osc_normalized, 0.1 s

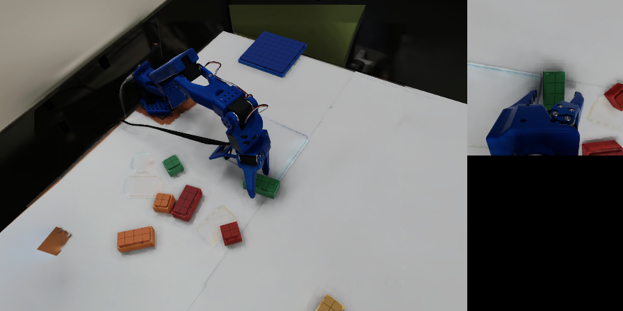R 307 -54 19, 25 -2 -97, 23 -97 9, 56. Camera 561 -362 626, -44 42 -80, 78 61 -11

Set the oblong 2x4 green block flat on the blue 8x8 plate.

[0.002, -0.012, 0.001, -0.001, -0.006, -0.007, 0.67]
